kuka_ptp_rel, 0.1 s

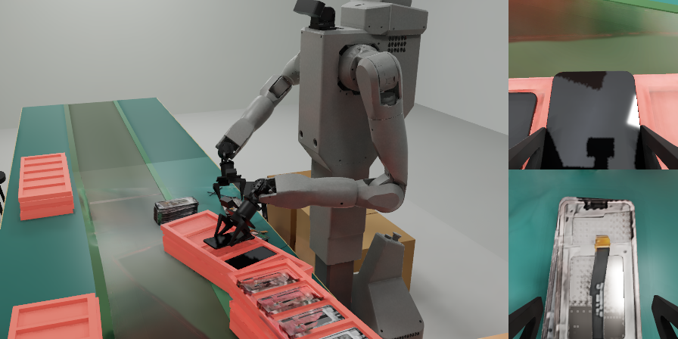R joints 8 -66 34 104 -12 -9 44, 350 -279 58, 7 58 -81, 99 -13 -1, 89. L joints -13 4 -15 -108 23 34 -44, 516 189 126, 74 31 -60, 35 -94 -4, 77. Camera 951 1707 943, -31 -89 -34, -94 33 0

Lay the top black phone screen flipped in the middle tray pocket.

R: PTP_REL {A1 0.04, A2 0.17, A3 0.06, A4 -0.11, A5 0.17, A6 0.04, A7 -0.08}
R: GRIP(89.9)
L: PTP_REL {A1 -0.22, A2 -0.50, A3 0.32, A4 0.35, A5 -1.22, A6 -0.18, A7 1.06}
L: GRIP(64.6)
